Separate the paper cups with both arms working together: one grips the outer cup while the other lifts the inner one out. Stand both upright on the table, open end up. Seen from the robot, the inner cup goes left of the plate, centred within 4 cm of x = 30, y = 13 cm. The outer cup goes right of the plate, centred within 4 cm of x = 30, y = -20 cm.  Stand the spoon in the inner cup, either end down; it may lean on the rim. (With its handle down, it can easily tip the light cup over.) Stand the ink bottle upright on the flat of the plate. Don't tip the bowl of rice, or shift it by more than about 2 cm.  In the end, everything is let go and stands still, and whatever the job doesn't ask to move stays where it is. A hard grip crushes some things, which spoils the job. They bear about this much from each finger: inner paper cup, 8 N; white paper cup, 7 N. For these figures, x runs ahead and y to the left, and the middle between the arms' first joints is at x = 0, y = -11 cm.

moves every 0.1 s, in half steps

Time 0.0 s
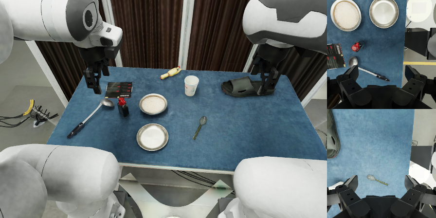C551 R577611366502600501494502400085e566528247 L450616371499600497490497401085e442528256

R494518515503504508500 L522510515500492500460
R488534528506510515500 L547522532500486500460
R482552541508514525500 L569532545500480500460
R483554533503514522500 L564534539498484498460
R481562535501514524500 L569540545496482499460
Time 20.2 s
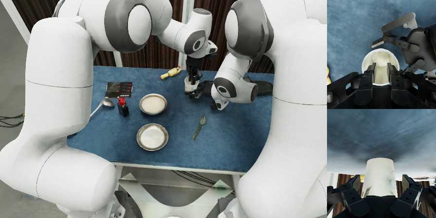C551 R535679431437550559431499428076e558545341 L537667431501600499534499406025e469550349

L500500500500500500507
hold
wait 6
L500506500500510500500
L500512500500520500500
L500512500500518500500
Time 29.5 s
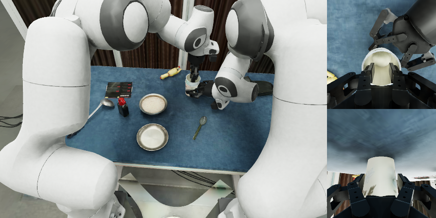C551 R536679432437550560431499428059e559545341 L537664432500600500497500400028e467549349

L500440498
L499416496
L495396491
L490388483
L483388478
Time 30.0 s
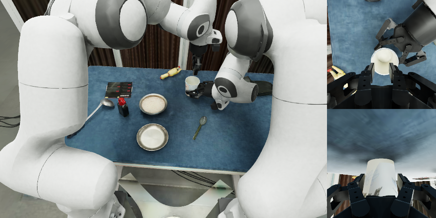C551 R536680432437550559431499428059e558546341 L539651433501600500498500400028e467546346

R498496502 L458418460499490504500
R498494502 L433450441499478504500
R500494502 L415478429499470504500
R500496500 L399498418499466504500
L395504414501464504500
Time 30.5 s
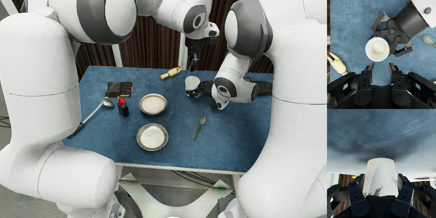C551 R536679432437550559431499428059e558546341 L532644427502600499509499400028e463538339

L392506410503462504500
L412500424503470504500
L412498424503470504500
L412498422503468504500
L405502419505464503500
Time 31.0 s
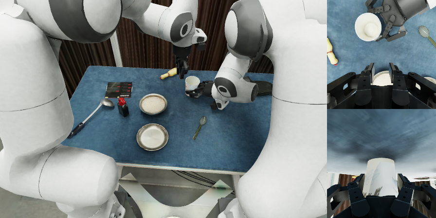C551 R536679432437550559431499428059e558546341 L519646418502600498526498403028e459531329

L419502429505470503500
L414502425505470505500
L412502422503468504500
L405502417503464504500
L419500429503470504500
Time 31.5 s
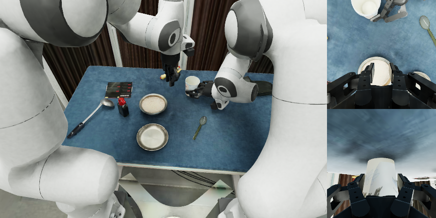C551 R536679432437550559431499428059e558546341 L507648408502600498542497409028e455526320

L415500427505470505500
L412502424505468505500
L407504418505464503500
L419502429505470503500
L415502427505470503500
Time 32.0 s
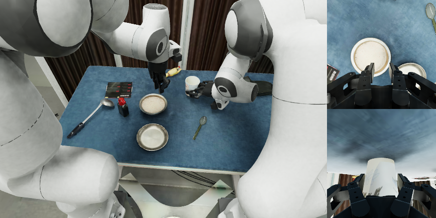C551 R536679432437550559431499428059e558546341 L496650400502600498556497417028e453523310

L412502424503468504500
L407506418503464504500
L421504429505470505500
L419504427505468505500
L416504423505466505500
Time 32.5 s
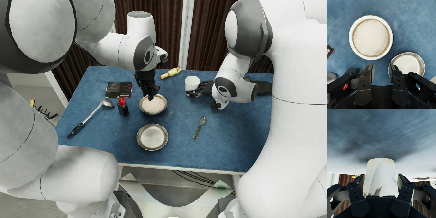C551 R536679432437550559431499428059e558546341 L484651391502600498569497427028e451521300

L407506418505464503500
L421504431505470503500
L417510429505470505500
L417514427505466505500
L410520422503462506500
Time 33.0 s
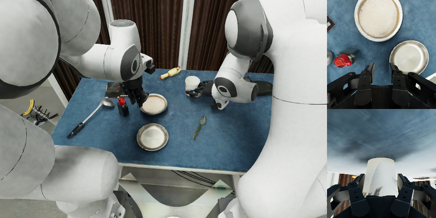C551 R536679432437550560431499428059e558546341 L473654382502600498580497440028e449520291

L424516434503470504500
L424528438505478503500
L429536446505484503500
L437538453505488503500
L443542456503492504500
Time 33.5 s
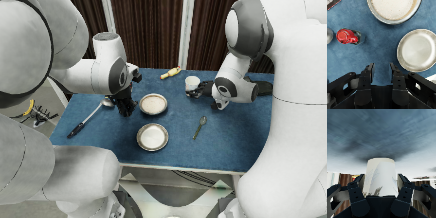C551 R536679432437550559431499428059e558545341 L462659375502600499586498450028e448520288

L450542463
L455540468
L460540473
L466540475
L471536478
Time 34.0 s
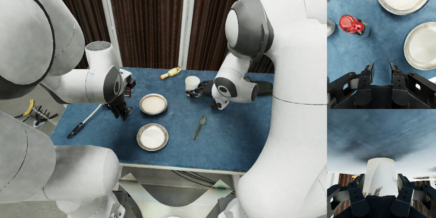C551 R536679432437550560431499428059e558545341 L457664373502600501587499451028e448520289

L477536479
L481536481
L483530482
L483532480
L483532482
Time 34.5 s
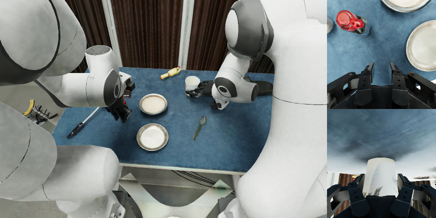C551 R536679432437550560431499428059e558545341 L456667373502600501587499451028e448520293

L483530482
L485526480
L485520480
L485516482
L485514482
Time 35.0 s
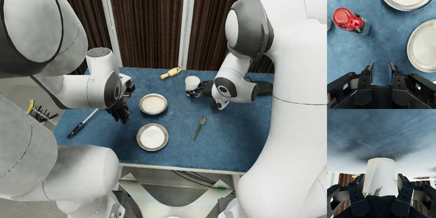C551 R536679432437550560431499428059e558545341 L456669373502600501587498452028e448520296

L485514482499502504478
L486514484499502504478
L490510487499502504480
L497506492
hold
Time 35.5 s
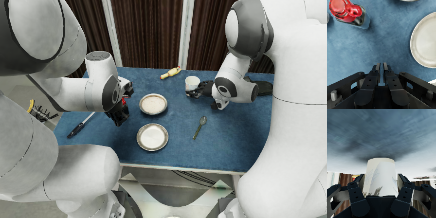C551 R536679432437550560431499428059e558545341 L454670370501600500587499450006e448520296

hold
hold
hold
hold
hold
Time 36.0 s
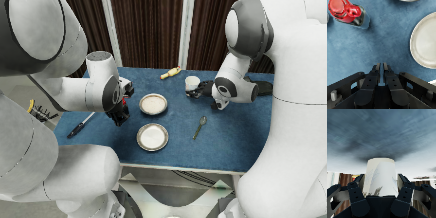C551 R536679432437550560431499428059e558545341 L454670370500600500587500450006e448520296

hold
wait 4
L517474508
L534450513
L547434515
L559418518
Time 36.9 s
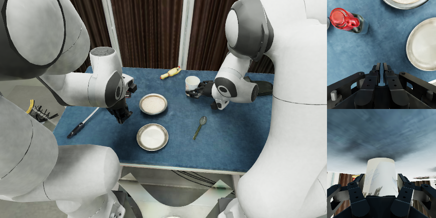C551 R536679432437550560431499428059e558545341 L458667373500600499587500451006e449520294

L565410519
L563414515
L570428522502506498494
L575442530501512496514
L584454536499518496500
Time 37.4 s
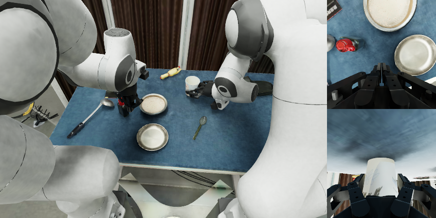C551 R536679432437550560431499428059e558545341 L469655379498600501585502447009e450520288

L587468544497520494500
L590482552495522495491
L591496558493524495486
L567506543492520497488
L567510545492522497500
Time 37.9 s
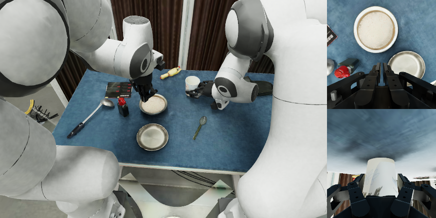C551 R536679432437550560431499428059e558545341 L483651388500600503578502437006e452521295

L568510549492524499500
L577506556494526499500
L563502545494522499494
L565502547494522499514
L568502551494524499500
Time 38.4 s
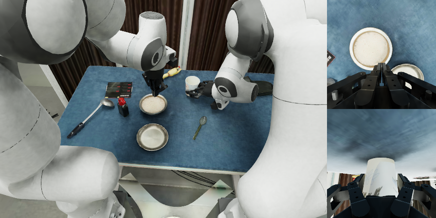C551 R536679432437550560431499428059e558545341 L493653396500600502571501430002e453522307

L575500556494528501500
L563500543494522499491
L565500547494524499486
L566502551494526501488
L573500558496528501500
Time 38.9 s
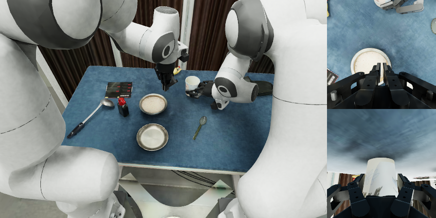C551 R536679432437550560431499428059e558545341 L505653406500600502561501421006e455526319

L561500546496522501500
L565500547494524501500
L568500551494526501494
L575498558494530501514
L561498548496524501500
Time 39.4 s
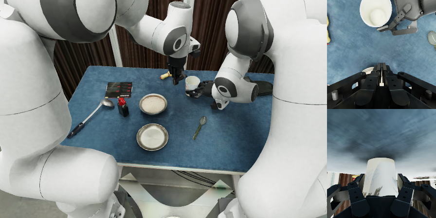C551 R536679432437550560431499428059e558545341 L516653415501600502551501414009e458531329

L564500549496524501500
L566502553496526501491
L575502560496528503486
L561500548496524503488
L566510549496520503500
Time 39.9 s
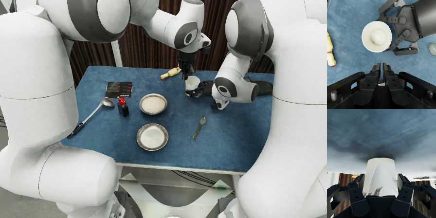C551 R536679432437550560431499428059e558545341 L527654424501600501540501409006e461538339

L563520547496518501500
L550516537496514501500
L546524538496510503494
L541524534496508503514
L537522531499508504500
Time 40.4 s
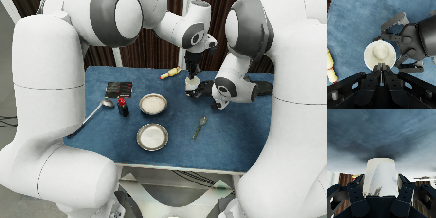C551 R536679432437550560431499428059e558545341 L536659430502600500537500407009e465545346

R500500500500500500517 L527524522499506504500
R500500500500500500517 L518524516499506504491
R500500500500500500515 L511516508499506504487
L507512507498504502488
L507508505
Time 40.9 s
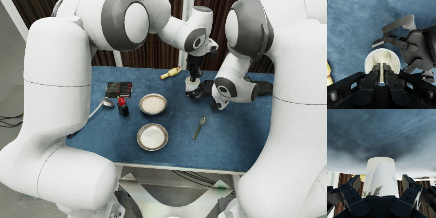C551 R536679432437550560431499428076e558545341 L538665432501600499536499407006e468550350

L507506505
L507504505
L507504503
L506506501
L506502501502506502494
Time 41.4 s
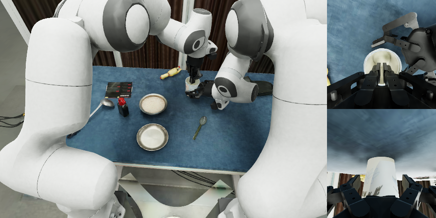C551 R536679432437550560431499428076e558545341 L538667432501600498536498407006e468551351

L506500501502506502514
L506496501502504502500
L504494501
L504492501502504502491
L504492501502504502486
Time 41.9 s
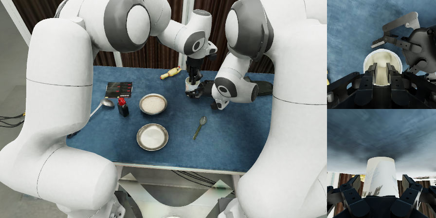C551 R536679432437550560431499428076e558545341 L538668432501600499536498407012e468551351

L504492501502504502488
L504490501
L500490502
L498492500
L496494499
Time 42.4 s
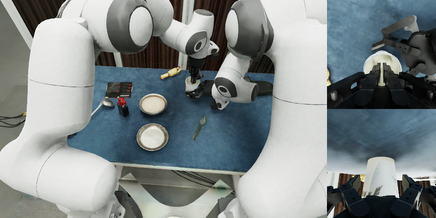C551 R536679432437550560431499428076e558545341 L539668432501600500534500406006e469551351

L493496497
L495496497
L497496494
L497496494
L497496494
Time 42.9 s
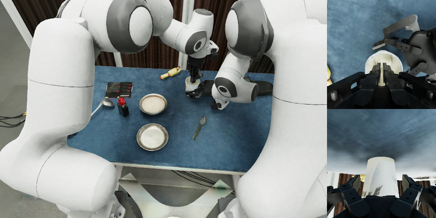C551 R536679432437550560431499428076e558545341 L538667433501600500534500406006e469551350

L497498494
L499500494
L499500494
L499500494
L499500496
L499500496
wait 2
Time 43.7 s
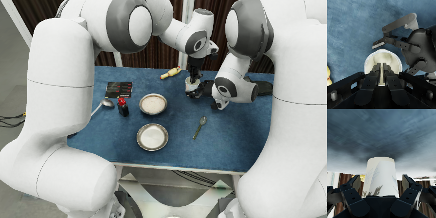C551 R536679432437550560431499428076e558545341 L538667432500600500534500406006e469551350

hold
hold
hold
hold
L500502500500500500522
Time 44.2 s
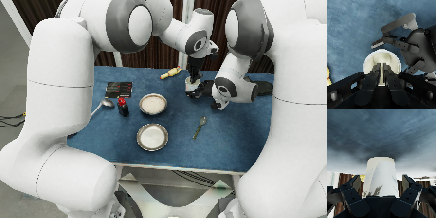C551 R536679432437550560431499428076e558545341 L538667432500600500534499406006e469551350

L500502500500500500522
L500502500500500500520
L500500502500500500507
hold
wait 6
L500506502500510500500
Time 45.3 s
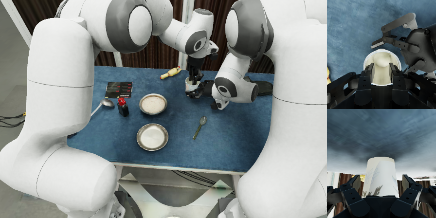C551 R536679432437550560431499428076e558545341 L538667432500600499534499406028e469551350

L502512502500520500500
L502512502500518500500
L502518502500522500500
L502524500500526500500
L502524502500520500500
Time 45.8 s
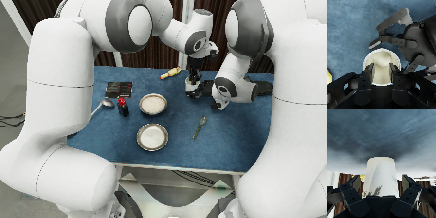C551 R536679432437550560431499428076e558545341 L538667431500600499521499402028e469551350

L504528501500522500500
L505532505502526500500
L507530505502522500500
L507534507502524500500
L507538507502526500500
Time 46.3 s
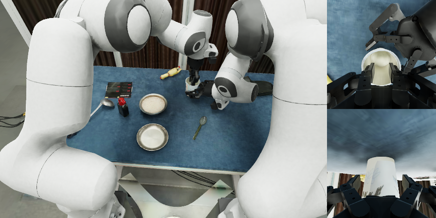C551 R536679432437550560431499428076e558545341 L537668431500600498508498400028e468551351

L505544509502532500500
L505550509502534500500
L505554507502536500500
L503560508502536500500
L503566508502536500500
